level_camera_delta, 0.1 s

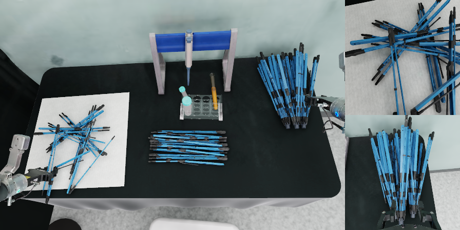R 398 694 366, 4 77 64, 100 2 -9, 40. L -537 841 184, 10 88 46, 98 0 -22, 31. Camera 876, -8 90 42, 100 9 0

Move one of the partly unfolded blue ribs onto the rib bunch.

R500500500500500500499 L500494497500500500469
